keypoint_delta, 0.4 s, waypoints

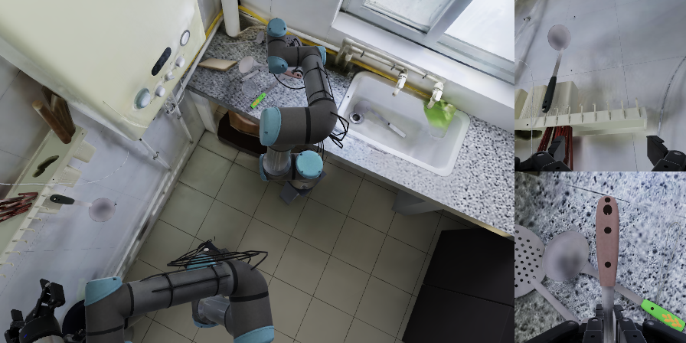R 76 1441 791, 0 100 -1, -19 -1 -98, 13. L -557 871 -129, -62 57 53, -65 0 -76, 88. Camera 1764, 0 98 20, 100 0 0

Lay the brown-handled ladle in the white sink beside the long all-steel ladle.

R671501426499500488501500514 L500500500
